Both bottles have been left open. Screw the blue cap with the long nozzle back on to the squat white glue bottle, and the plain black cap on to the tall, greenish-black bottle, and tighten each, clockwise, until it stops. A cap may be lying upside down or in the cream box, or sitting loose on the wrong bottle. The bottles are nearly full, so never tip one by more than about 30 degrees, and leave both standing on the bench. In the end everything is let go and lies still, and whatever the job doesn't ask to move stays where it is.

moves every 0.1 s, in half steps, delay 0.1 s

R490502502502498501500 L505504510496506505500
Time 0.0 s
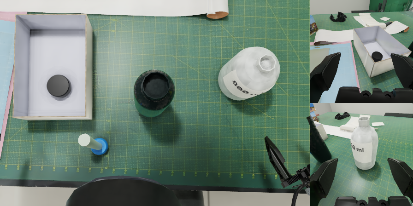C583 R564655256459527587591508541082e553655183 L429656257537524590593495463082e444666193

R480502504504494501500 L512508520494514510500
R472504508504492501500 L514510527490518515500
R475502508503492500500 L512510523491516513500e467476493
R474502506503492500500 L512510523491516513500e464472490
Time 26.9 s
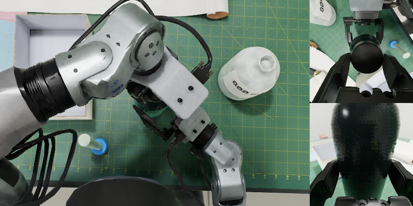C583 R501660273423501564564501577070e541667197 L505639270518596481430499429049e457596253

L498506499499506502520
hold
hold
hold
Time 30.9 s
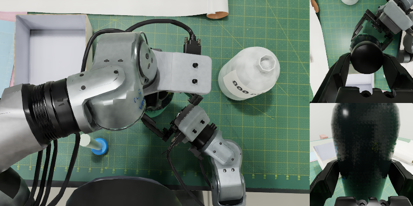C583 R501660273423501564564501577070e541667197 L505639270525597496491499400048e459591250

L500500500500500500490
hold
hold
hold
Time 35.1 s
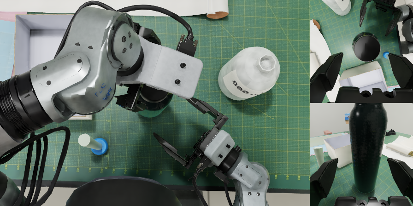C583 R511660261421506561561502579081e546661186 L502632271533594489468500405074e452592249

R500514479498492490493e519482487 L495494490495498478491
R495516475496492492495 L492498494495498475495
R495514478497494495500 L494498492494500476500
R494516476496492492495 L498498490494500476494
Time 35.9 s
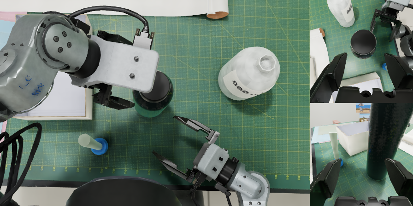C583 R509667252416517551552501586070e549656182 L498632270557581487475502403061e438597246

R486522480498490490495 L496498489498500475495
R484524481498490490500 L499496486498500475500
R484522481496490492500 L500496487497500476500
R482522484496490492495 L500496487497500476494
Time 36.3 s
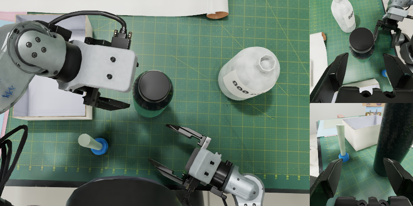C583 R506670249413523545546501589066e549656181 L496633269568572487479502402056e432602244

R480524486496490492495 L500496487497498476494
R479526488496490492500 L499496486498498475500
R479526488496490492500 L500496484498498475500
R485516493498494493500 L502494488499500483500
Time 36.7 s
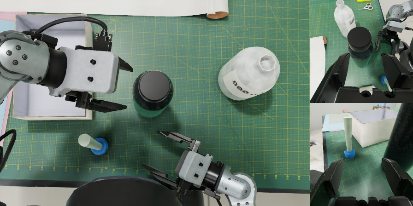C583 R502674246412527538540502592062e550656182 L494633268577562488484502401051e428605240

R485516496498496493500 L505492488499500483500
R481518497498494493500 L502494488497498482500
R475520495501492493500e508508515 L499496486497498476500
R475522495499492492500 L499494486497498476500
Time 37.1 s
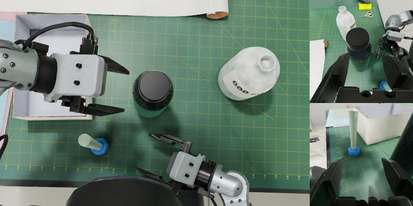C583 R499677245411531533535502594062e550657183 L493633267584554490487502401051e424608237

R481518494500494494500 L502494488497500482500
R480514499498494496500 L502494488499498483500
R480516499500494494500 L502494488497498485500
R479516500500494494500 L502494488497496482500
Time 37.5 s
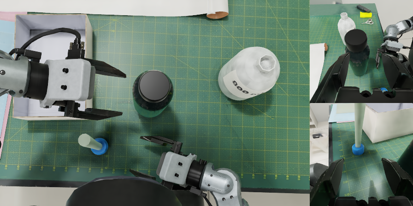C583 R495680243410535528530502595062e551658185 L492633266589545492490501401051e422610234

R482516500500496494500 L502494488496498483500
R484514500500496494500 L501494490496498483500
R484512500 L502494491496498486500
R487510500500498497500 L502494491498498487500
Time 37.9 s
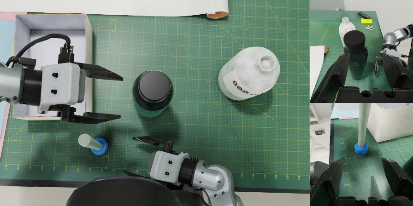C583 R492683243410538524526502596062e550660188 L492633265592538493493499400051e421612231

R487508502500498497500 L502494491499500489500
R489506507 L502494491499500489500
R489508507503498497500 L504494493498500490500
R490508505 L504494493498498490500
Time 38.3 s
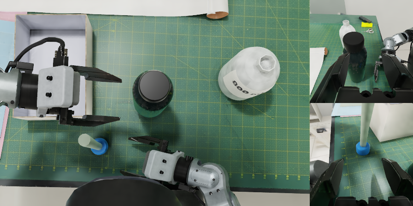C583 R490685243411539521524502597062e550661189 L491633264594533495495499400051e420612229

R490506505503498497500 L504494493498498490500
R491504508 L504494493498498490500
R491504508500498497500 L504494493498500490500
R490506505 L502494494498500490500
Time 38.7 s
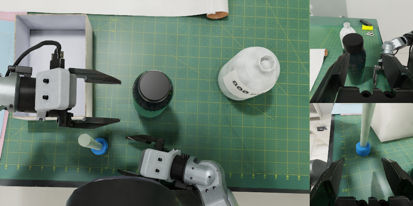C583 R489686243411541520523502597062e549662191 L491632263596529496497498400051e419613228

R490508505500498497500 L501494493498498490500
R490508505503498497500 L501494493498498490500
R489506507503496497500 L502494491498498490500
R490504505 L504496493498500490500
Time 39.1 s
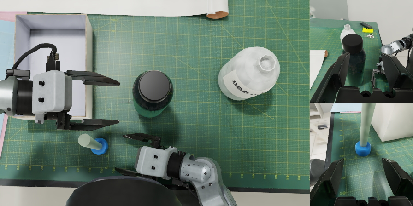C583 R488687244411542518521502598062e549663193 L491632263597525498498497400051e419613227

R492504506 L502496494496500492500
R495502503 L504496495498500493500
R496500505 L503494497
R497498503 L503496497
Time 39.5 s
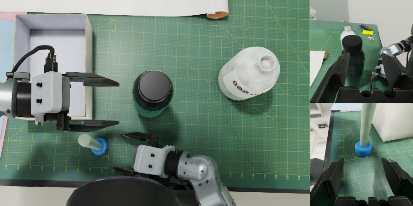C583 R487688244411543517520502598062e548664194 L491632263597522498499496400051e419614226

R497498503 L503496497
R497496503 L503496497
R499496504 L501498498
R499496504
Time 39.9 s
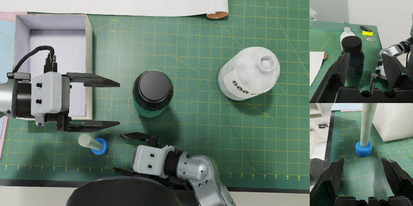C583 R486689244411543517520502598062e548664194 L491632262598521498499496400051e419614226

R497496503
hold
hold
hold
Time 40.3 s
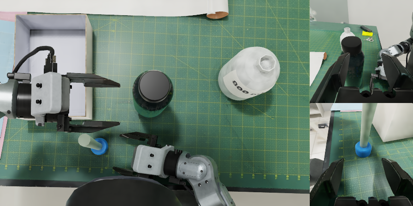C583 R486688244411543517520501598062e548664194 L491631262598521498499496400051e419614226

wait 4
R485506503
R466510506
R455520509
R454528505
R461528503
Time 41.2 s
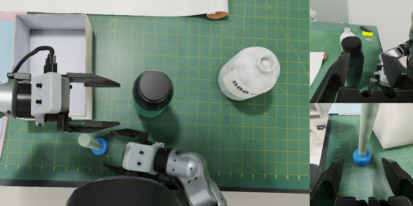C583 R480689246411542519520500598062e544666197 L491631262598521498499496400051e419614226

R467526501
R476520501
R481516497
R487512497
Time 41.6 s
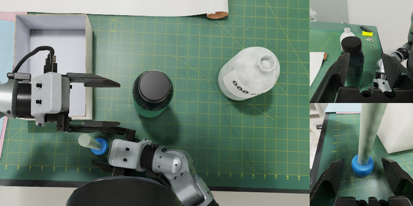C583 R475692247411542518520501598062e541667199 L491631262598521498499496400051e419614226

R488508498
R493506499498498499460
R496504499498498499460
R498504499498498499460
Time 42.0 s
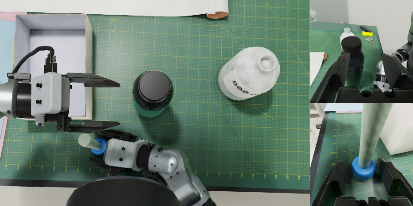C583 R473693247411543518520501598042e540668200 L491631262598521498499496400051e419614226

R498504496498498499466
R498502496498500499466
R498502496498500499466
R500490497
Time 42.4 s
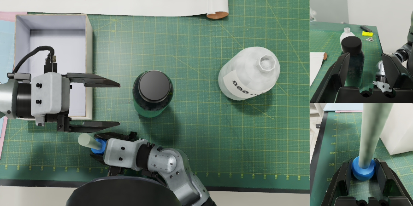C583 R473693247412543518520500598035e540668200 L491631262598521498499496400051e419614226

R500490497e506500502 Le500500500
R498480499
R498482499e509500508 Le500500500
R497486500e513500509 Le500500500
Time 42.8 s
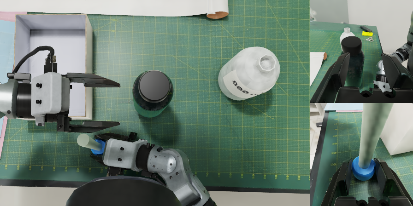C583 R473692247412545517520501598035e541668201 L491631262598521498499496400051e419614226

R498492499e518500513 Le500500500
R497456500
R497456500e507500511 Le500500500
R499468502e508500512 Le500500500
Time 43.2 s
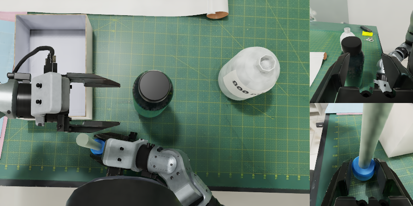C583 R473688247412545518520501598035e543668203 L491631262598521498499496400051e419614226

R501492498e515498513 Le500500500
R498494499e515498513 Le500500500
R498494499e515498513 Le500500500
R498494499e515498513 Le500500500
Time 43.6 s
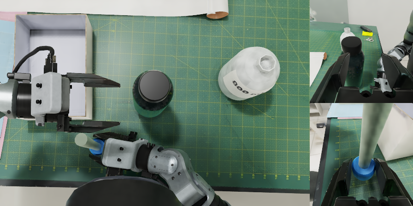C583 R473686247412545518520501598035e544668205 L491631262598521498499496400051e419614226

Re517496514 Le500500500
R500460500
R500462500
R500474500
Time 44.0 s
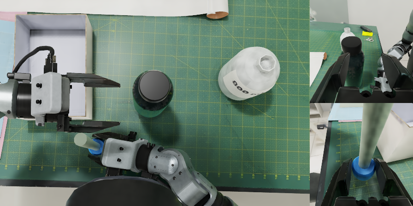C583 R473683247412544518520501598035e546668207 L491631262598521498499496400051e419614226

hold
hold
hold
hold
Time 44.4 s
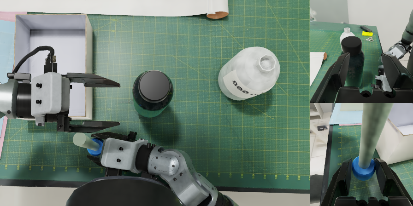C583 R473681247412544518521501598035e545668208 L491631262598521498499496400051e419614226

hold
hold
hold
R513500500502500501490 L500502497
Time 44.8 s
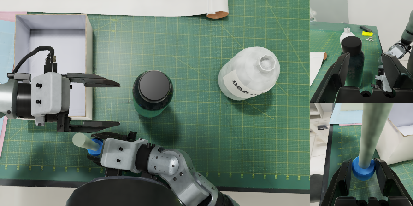C583 R473681247412544517520501598035e546668208 L491631262598521498499496400051e419614226

R526500501 L501502496
R533496502502498504490 L501504496
R531494503 L501506496
R533496502 L500506494498498499500
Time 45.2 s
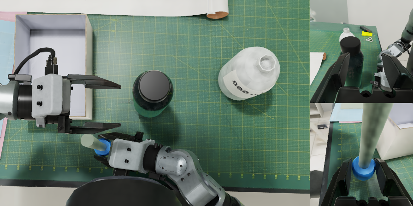C583 R477682247412544517519501598035e549667207 L492632262598520498499496400051e419614226

R533496502502498504490 L500508494
R524494502 L500506497
R526494504 L501508496498498499500
R531494503 L501510493
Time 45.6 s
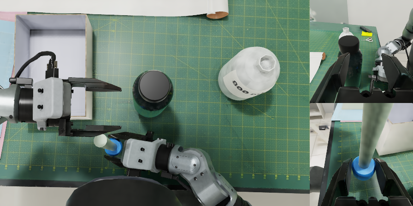C583 R482681247411542517518500598035e553665204 L492632261598520498499496400051e418614225

R534492503 L501512490498496499500
R533488504500498503490 L501512490
R534490503 L501514490500496497500
R536492504 L503514490
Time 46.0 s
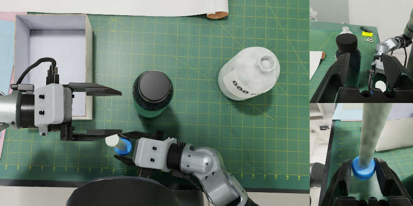C583 R487680247410541516517501598035e556663203 L492634259598519500501495400051e418614224

R529494503 L502510491
R529490506 L503510490500498497500
R532490506 L502514488
R533486507 L504518485498496496500
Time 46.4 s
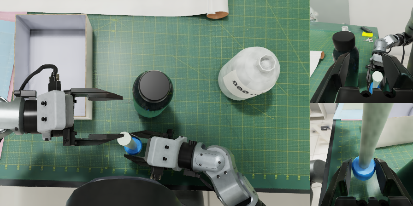C583 R492678248410541515517501599035e559661201 L493636258598517501502496400051e418615223

R533486507498500499490 L504518485
R533484507 L504518485500496497500
R536486507 L504516485500496497500
R529490506 L503514487
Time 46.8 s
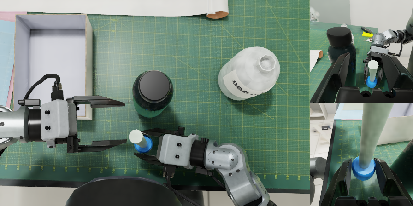C583 R497676249410541514516501599035e561659201 L493639256599516504504496400051e418615222

R529488506 L506514487500496497500
R529486509498502499490 L509516487498496496500
R533484510 L511518483498496496500
R535484511 L513520482498496496500
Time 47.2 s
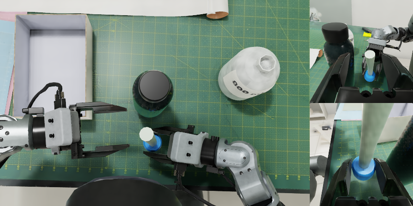C583 R501673249410541514517502599035e563657201 L495641254599514506507495400051e418616222

R534482513498504499490 L513520482
R535482514 L513520482498496496500
R529488512 L509514487
R528486513500504497490 L512514486500498494500
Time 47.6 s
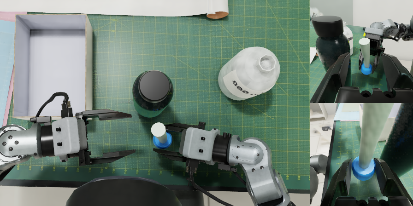C583 R506670251410541515517503598035e565656201 L497645252599513509510495401051e418617225

R528486519498504496490 L516516487500496494500
R532484522498506496490 L520520486500496494500
R533482523500506497490 L519518487501494496500
R533484523498506499490 L519518487501494496500
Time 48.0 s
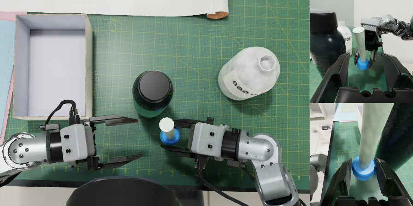C583 R509667253410542515518503598035e566655203 L500648250599510511512495401051e418620229

R535482524500506497490 L519518487501494496500
R528488519498506499490e516484509 L515516489
R527486520500506497490 L514514493500496497500
R526484525501508498490 L518514494500496497500
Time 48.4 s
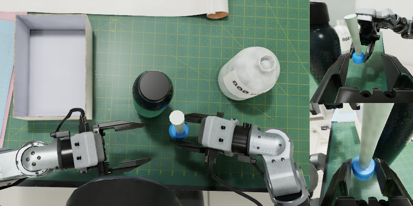C583 R513665255411543515518504598035e568653205 L503651248599507514515495401051e420624234

R529480530501508498490 L522516493501496496500
R532482530498508499490 L524514494501494496500
R532480530498508499490 L524514494503494497500
R532480527500508500490 L524514494503494497500
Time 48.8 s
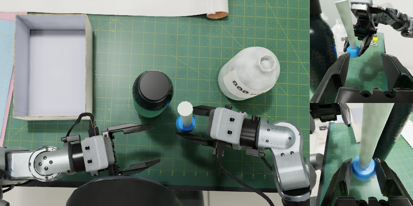C583 R516662259411543517521503598035e570651208 L507653248598504517518494402051e422629239

R527484523501508498490 L518514494
R529484525501508498490 L520512496503496500500
R530482526501508498490 L521512500503494500500
R532478530501508498490 L525512498501494498500
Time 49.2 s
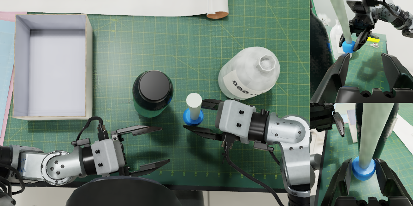C583 R519659262412543519522503597035e571650210 L511655247598502521521495402051e425635243

R532478530503508500490e517476511 L524512499503494500500
R532476530503510500490e515474510 L525512498503494500500
R531476529503510500490 L525514498504494498500
R526478525502508501490 L520510498
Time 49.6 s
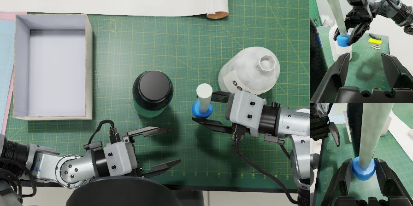C583 R523657265412543520524503597035e573647212 L516657247597500525525495403051e429640246

R529478527503508500490 L519508503503496500500
R531476529503508500490 L522506505503494500500
R534474528503510500490 L526506504503494500500
R534474528503510500490 L526508506503492500500
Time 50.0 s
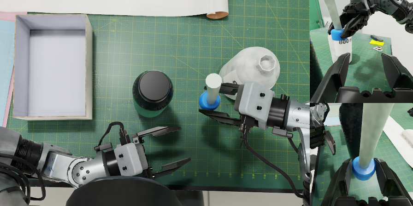C583 R526654268413543522526503596035e574645214 L520658248596498528528496404051e434645247

R534474528503510500490e512472508 L526508506503492500500
R535472530504510501490e513470509 L526506506503492500500
R528476526504508501490 L519504506504494501500
R526474528506508502490 L519504508503494500500
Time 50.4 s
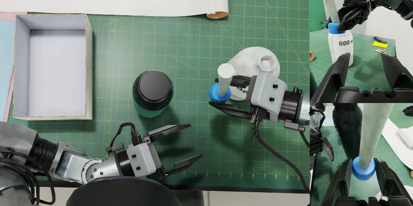C583 R530651271413543524529503596035e575642216 L525659250595497532532497405051e439649249

R529474527504508501490 L522504511503492500500e518522497
R534472528504508501490 L525502514503490500500e524524497
R532472527504508501490 L525500516503490500500
R534472528504510501490e509470508 L525500516504490498500
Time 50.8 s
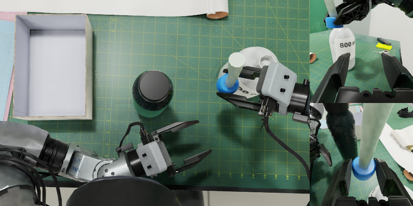C583 R533649275414542527531503595035e576640218 L529659252593495537537497407051e443653249

R532472524503508500490e510468506 L524502515503490500500
R529472525504508501490 L521502518503488500500
R528472526506508502490 L522498521503488500500
R529472525506508500490 L522500524503488500500
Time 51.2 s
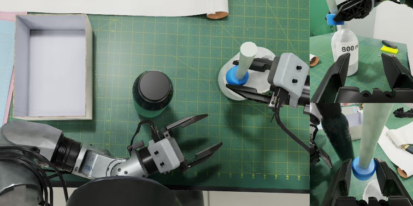C583 R536646278414543529533503594035e577636220 L533659255590493543543499410051e448656249

R530472523506508500490 L522498524503488500500
R530472523506510500490 L522498524503488500500
R529476522506508500490e505472504 L519498518502488501500
R527476520504508498490e506468502 L516498521502488501500
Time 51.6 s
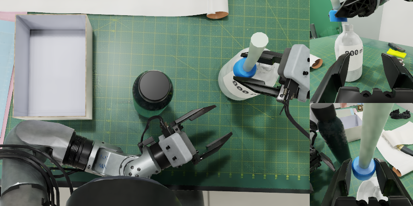C583 R539644281415542531535503593035e577634222 L537658259586491550550499414051e453657249

R523472519506508500490 L515498523503488500500
R522472521506508502490 L516496524503488500500e522512493
R523474519507508501490 L515496523503488500500
R523476517506506500490 L513496522503488500500
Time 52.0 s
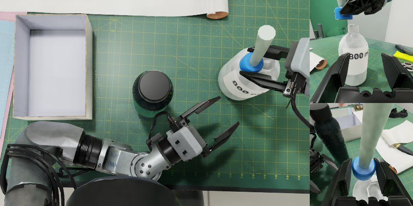C583 R541643283416543532537503593035e577631222 L540658264582491557557499418051e457659249

R522476514506506500490 L513492519504490498500
R522476514506506500490 L513494516504492498500
R521480512507506498490e503478497 L508494509
R518480513507506498490e504476495 L506496508503496500500
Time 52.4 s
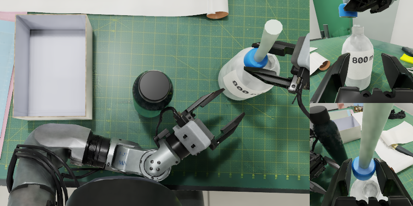C583 R543642284415542533538504593035e577630224 L542658268578490562562499422051e460660248

R515478510507506501490 L506494508503496500500
R514478512506506502490 L508494509503496500500
R514476512507506501490 L508494506503496500500
R515478510506506500490 L508494506503496500500
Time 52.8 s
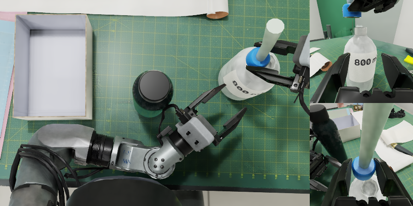C583 R543641285416543533538504592035e577628223 L543658270576490565565499424051e462660248

R515478510506506500490 L508492506503496500500
R515476510506506500490 L508492506
R515478510507506501490 L508492506503496500500
R515478510507506501490 L508492506
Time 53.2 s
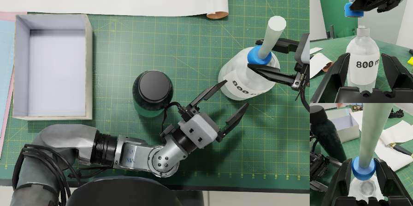C583 R544641285416543534539504592035e577628224 L543658272573490567567499426051e463660248

R515476510508506499490e503478497 L508494506503496500500
R515478510507506498490e501476498 L508494506
R514476512507504501490 L509492505504496498500
R512476513507504504490 L509492505
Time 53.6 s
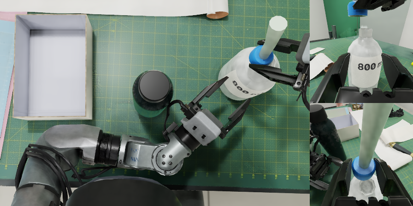C583 R544641285417544533539503592035e578626224 L544658274571490569570499428051e465660247

R515476510507506501490 L509490505504496498500
R513480509507506501490 L506488502
R512478508507506501490 L504488498
R512476508507504501490 L504490495
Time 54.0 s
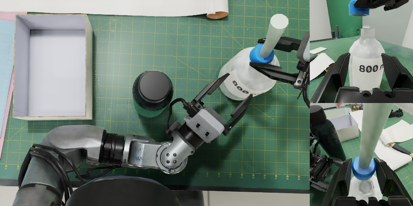C583 R544641286417544534539504592035e577625224 L545658275569489572572499431051e466660247

R512476508507504501490 L504490495
R509482508506504500490 L505490494
R505490504 L504488493
R503494503 L504490493
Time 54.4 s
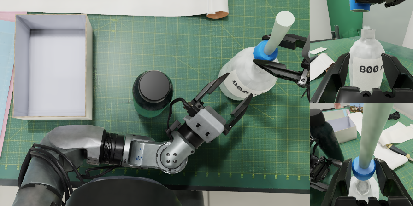C583 R545638287417542536540501591035e577625224 L545658275569489572572500431051e466660247

L502494494
hold
hold
hold
